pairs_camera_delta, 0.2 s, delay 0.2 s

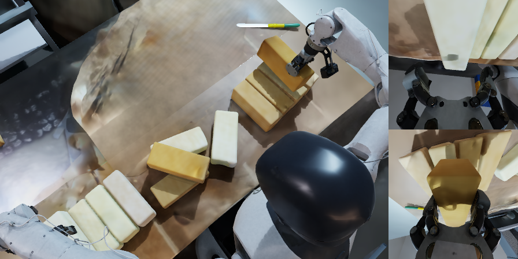R 421 -248 1196, -16 46 87, -79 47 -39, 81. L -444 376 948, 5 51 86, 75 -59 31, 120. Camera 1257, 0 -33 -94

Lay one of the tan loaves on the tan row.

R: position x=+70 y=-33 z=+28 rotation rx=+8.6 ry=+4.9 rz=-10.2 grip=-41 | L: grip=+1
